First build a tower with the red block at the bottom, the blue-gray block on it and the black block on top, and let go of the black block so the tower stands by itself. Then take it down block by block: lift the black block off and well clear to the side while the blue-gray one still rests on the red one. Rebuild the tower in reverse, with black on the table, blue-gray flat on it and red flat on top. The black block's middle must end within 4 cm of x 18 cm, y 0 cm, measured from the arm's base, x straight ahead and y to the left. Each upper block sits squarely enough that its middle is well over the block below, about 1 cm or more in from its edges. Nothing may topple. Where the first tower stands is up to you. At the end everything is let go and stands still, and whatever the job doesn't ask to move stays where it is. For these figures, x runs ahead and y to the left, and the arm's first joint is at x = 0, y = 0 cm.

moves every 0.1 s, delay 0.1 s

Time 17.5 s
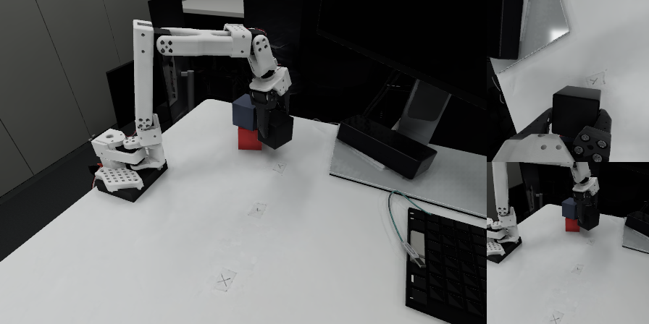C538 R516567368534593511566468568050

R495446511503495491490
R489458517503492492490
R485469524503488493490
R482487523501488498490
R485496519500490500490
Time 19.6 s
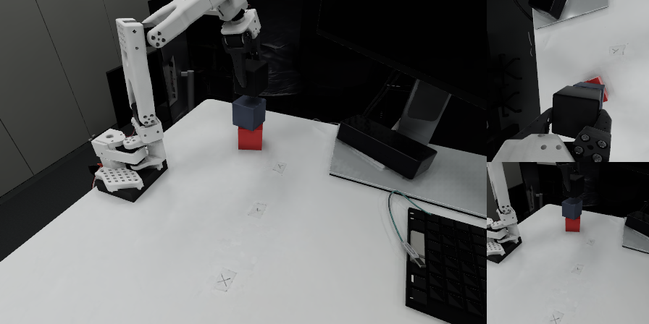C538 R504550381532593521545466583050

hold
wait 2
R501508500499500502490
R502518499497501504490
R501518499497501504490
R501512499498501503490
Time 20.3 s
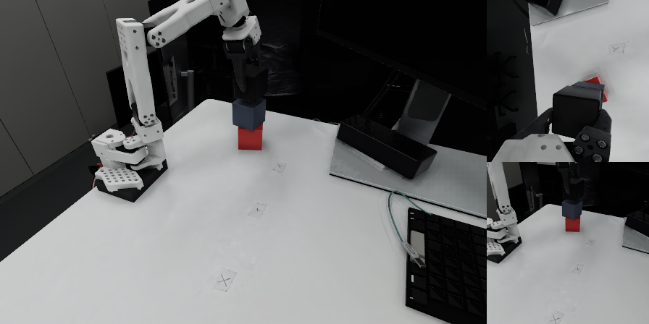C538 R504554381529594519545469584050

R501506499
R501503499
hold
hold
hold
R501501499500500500528
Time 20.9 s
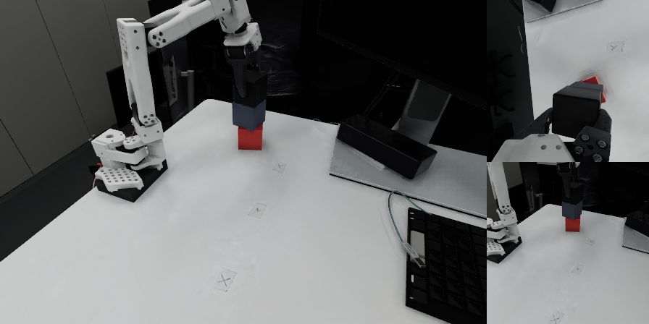C538 R504556381528594518546471584050

R500501499500500500528
R500501499500500500522
R500501499500500500506
hold
hold
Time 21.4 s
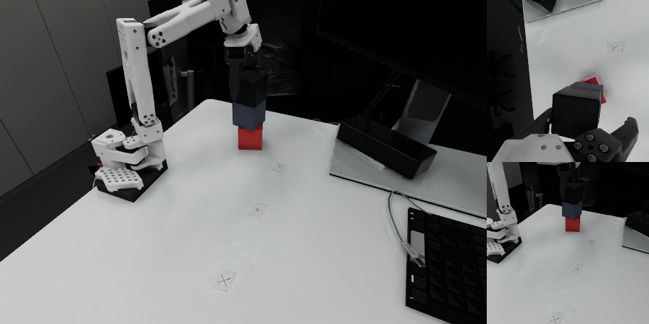C538 R504556382528594518545470584077

hold
R501498503
R501496506500498500500
R502490505502498497500
R501485503503499495500
R502477503506500491500
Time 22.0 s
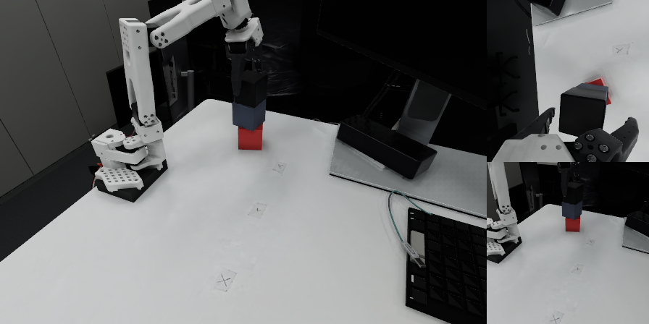C538 R505553383531593521544467583078

R502472503508499488500
R500481502505499492500
R499494501
hold
hold
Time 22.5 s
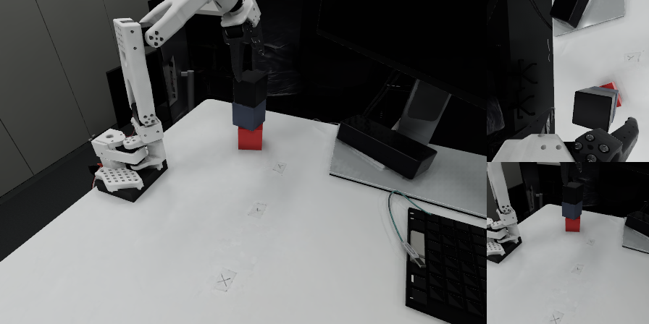C538 R506545383541587528539456580078

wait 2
R499507500498500503500
R499514498496501506500
R499519498495501508500
R500522499494500508500
R499518498495500507500
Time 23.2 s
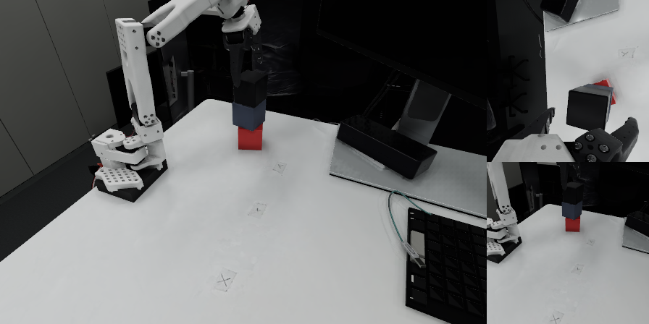C538 R505550383535591523542462583078

R499513498497501505500
R499507496499502502500
R498504493
R499501495500501500493
R500500498500501500493
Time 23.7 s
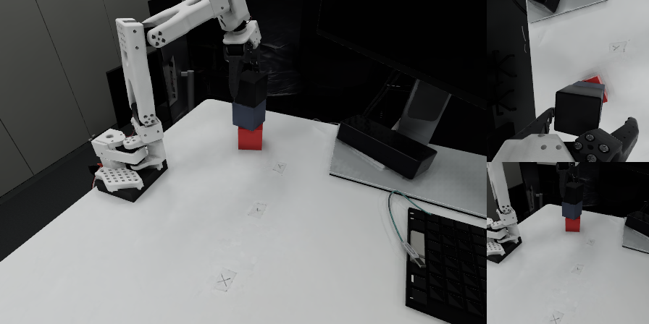C538 R504555382529594519544469584077

R501500499500501500485
R501500499500501500485
R501501499500501500485
R501501499500500500485
R501500499500500500485
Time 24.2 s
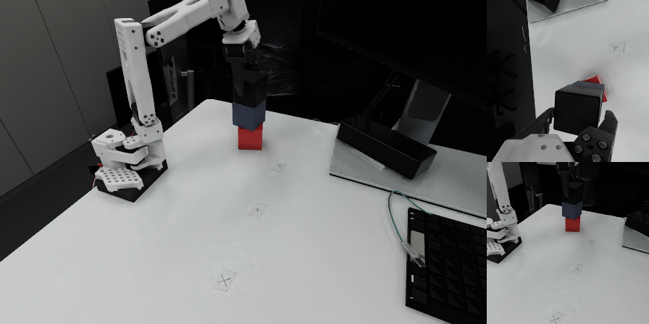C538 R504555382529594519544469584055

R501501499500501500485
R500500499500501500485
R501500499500500500493
R501500499500500500493
R500496500500501500493
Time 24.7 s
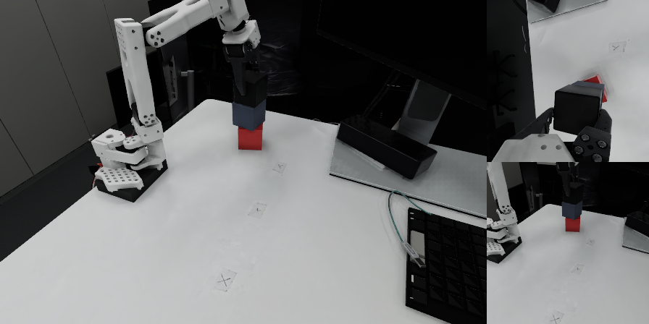C538 R504555382529594519544469584051

R500493500
R502483498503501495490
R502474497506501491490
R504477485505507492490
R507484475503512494490
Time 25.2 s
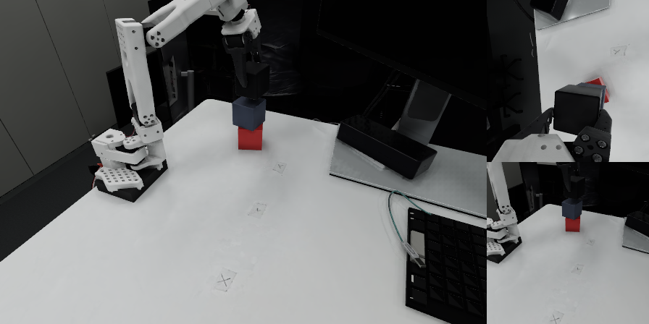C538 R505549380535591522545464581051

R507496467501515498490
R504504466500516500490
R502505474500512501490
R500506476500511500490
R499510471500514500490
